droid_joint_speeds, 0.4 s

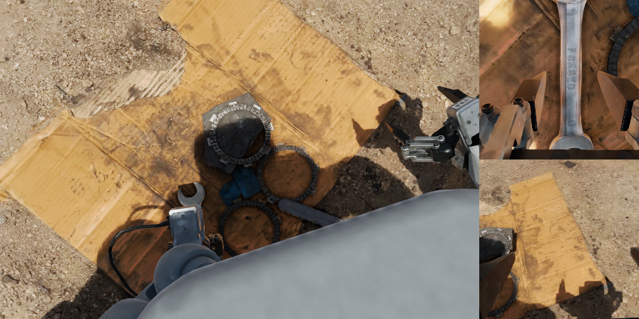R joints -121 50 42 115 32 -1 -6, 296 -321 248, 79 22 -57, 26 -96 -1, 101. L joints 67 -60 30 -99 -71 29 -58, 217 71 45, 25 -4 -97, -15 -99 1, 46. Camera 97 29 1208, 20 -7 -98, -31 -95 0

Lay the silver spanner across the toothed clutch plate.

[0.00, 0.00, 0.00, 0.00, 0.00, 0.00, 0.00, 0.00, -0.09, 0.01, 0.11, 0.09, -0.03, -0.09, 0.03, 0.55]
